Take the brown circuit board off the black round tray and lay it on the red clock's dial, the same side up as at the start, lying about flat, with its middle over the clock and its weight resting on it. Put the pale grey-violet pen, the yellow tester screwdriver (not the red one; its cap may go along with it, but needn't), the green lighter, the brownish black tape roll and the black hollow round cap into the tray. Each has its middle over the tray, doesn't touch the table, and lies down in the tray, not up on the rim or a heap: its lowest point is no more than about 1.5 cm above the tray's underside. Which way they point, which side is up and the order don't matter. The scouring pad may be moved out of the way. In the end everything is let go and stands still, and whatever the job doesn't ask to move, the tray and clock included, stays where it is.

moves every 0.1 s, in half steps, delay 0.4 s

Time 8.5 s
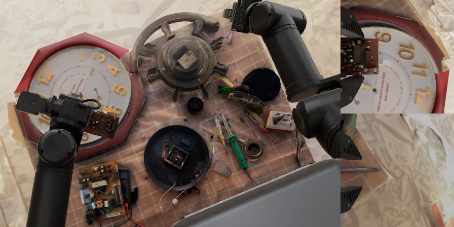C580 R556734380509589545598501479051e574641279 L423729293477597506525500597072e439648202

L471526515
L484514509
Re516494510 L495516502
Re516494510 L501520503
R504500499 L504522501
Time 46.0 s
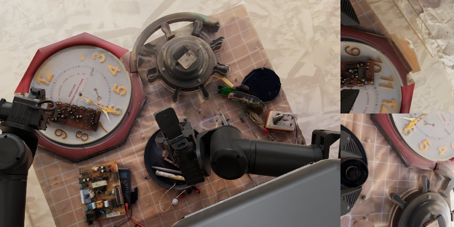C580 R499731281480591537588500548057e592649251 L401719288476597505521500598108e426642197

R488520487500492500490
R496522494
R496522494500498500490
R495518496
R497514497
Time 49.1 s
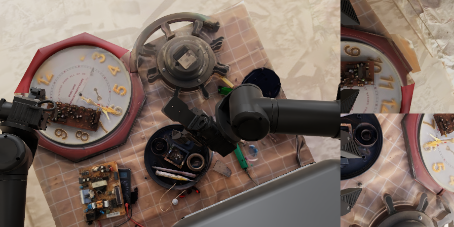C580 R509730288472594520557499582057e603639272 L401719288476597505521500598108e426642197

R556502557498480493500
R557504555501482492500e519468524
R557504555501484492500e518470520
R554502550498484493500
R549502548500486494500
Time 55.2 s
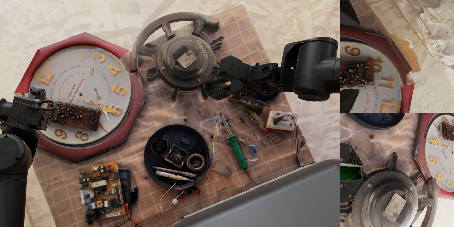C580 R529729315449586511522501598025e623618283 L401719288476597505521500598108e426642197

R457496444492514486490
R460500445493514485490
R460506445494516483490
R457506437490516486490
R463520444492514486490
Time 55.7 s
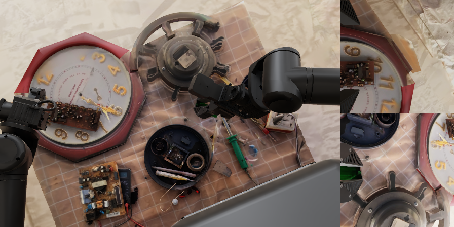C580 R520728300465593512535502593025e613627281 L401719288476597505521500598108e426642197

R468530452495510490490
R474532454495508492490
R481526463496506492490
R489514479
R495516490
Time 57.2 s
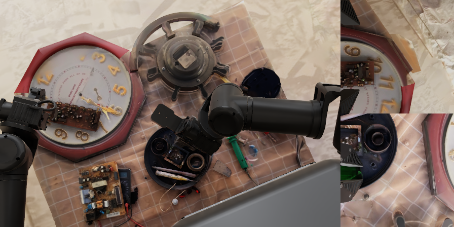C580 R508742280485598509551500586025e590643272 L401719288476597505521500598108e426642197

hold
hold
R499500497500500500514
R498500495500500500512
R498498495500500500509
R499494497
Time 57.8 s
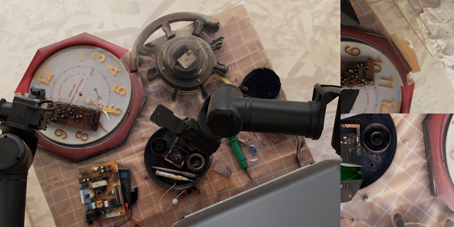C580 R508743280485598509551500586025e589644271 L401719288476597505521500598108e426642197

R501466498
R502438501
R521418508499500502540
R543406509499500502540
R570416513502500501540
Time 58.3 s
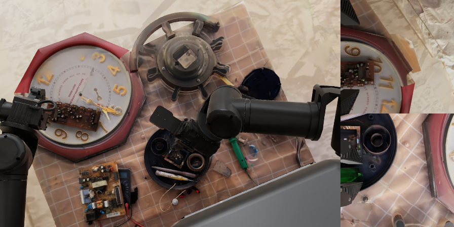C580 R508742279485598509551500586035e590643271 L401719288476597505521500598108e426642197

R583426513502500501540
R581446511500500500534e577468494
R566458511500500500523e564470494
R537478503500500500511
R514492503
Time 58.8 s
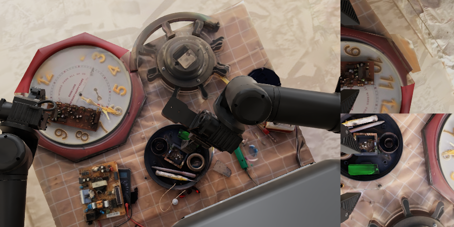C580 R518722280485598509551500586078e602639273 L401719288476597505521500598108e426642197

hold
hold
hold
hold
hold
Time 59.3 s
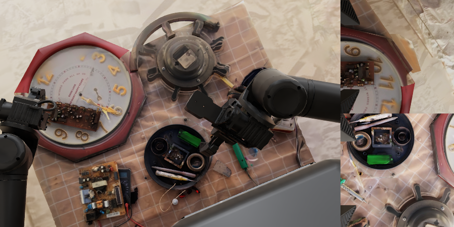C580 R529715281485598509551500586108e613634272 L401719288476597505521500598108e426642197

hold
hold
hold
hold
hold
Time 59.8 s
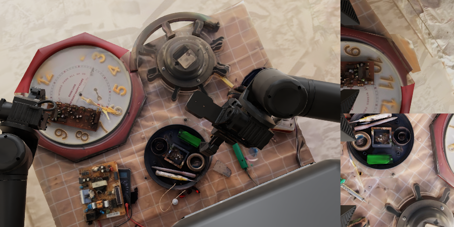C580 R529715281485598509551500586108e613634272 L401719288476597505521500598108e426642197

hold
hold
hold
hold
hold
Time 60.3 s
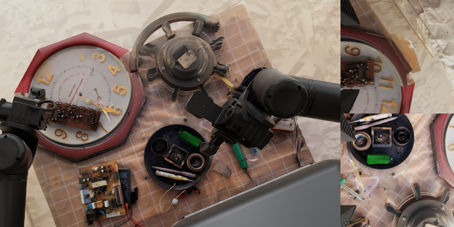C580 R529715281485598509551500586108e613634272 L401719288476597505521500598108e426642197

done
